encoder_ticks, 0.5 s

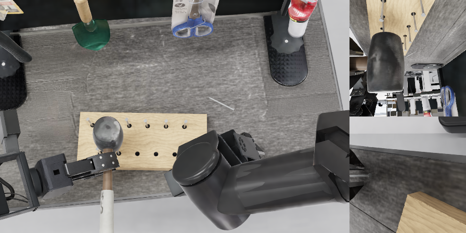R joints -64 -12 121 -81 -5 73 47, 390 -181 18, 11 -46 -88, 98 22 0, 19. L joints -17 39 -33 -77 98 54 -16, 393 100 124, 23 -91 -36, 0 -37 93, 21. Camera 162 7 1112, 29 -3 -96, -11 -99 0
1325,1911,3424,1125,1986,2877,2586,19,1857,2491,1675,1173,3159,2663,1865,21

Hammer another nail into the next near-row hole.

1323,1907,3420,1122,1985,2876,2588,0,1887,2510,1691,1126,3187,2659,1893,0
